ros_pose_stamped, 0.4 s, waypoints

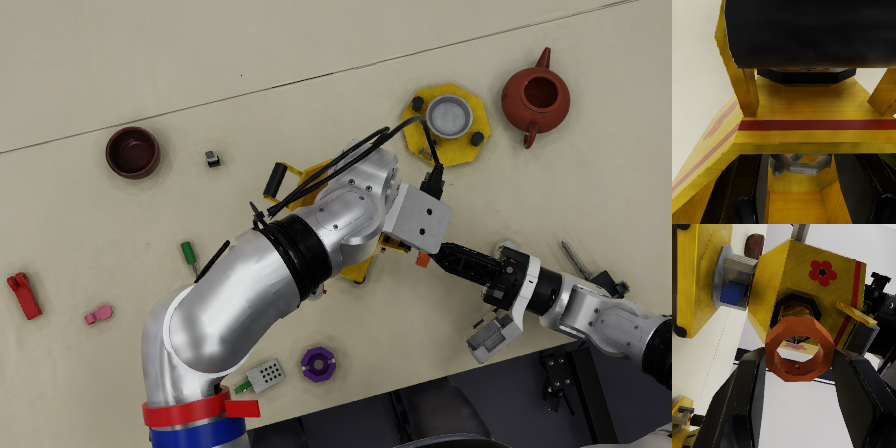R 244 -98 95, 56 83 -1, -21 16 96, 35. L 294 -23 100, 0 0 -100, -83 55 0, 33. Camera 139 34 833, 21 -5 -98, -22 -97 0
right_pose: {position: {x: 0.2437, y: -0.0983, z: 0.0954}, orientation: {x: 0.116, y: 0.702, z: 0.638, w: 0.295}}
right_gripper: {position: 0.0354}
left_pose: {position: {x: 0.2940, y: -0.0225, z: 0.1001}, orientation: {x: -0.473, y: 0.881, z: 0.001, w: 0.001}}
left_gripper: {position: 0.0330}

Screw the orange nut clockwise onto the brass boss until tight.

right_pose: {position: {x: 0.2434, y: -0.0970, z: 0.0968}, orientation: {x: 0.114, y: 0.701, z: 0.640, w: 0.294}}
right_gripper: {position: 0.0000}
left_pose: {position: {x: 0.2942, y: -0.0224, z: 0.1000}, orientation: {x: -0.474, y: 0.881, z: 0.001, w: 0.001}}
left_gripper: {position: 0.0000}
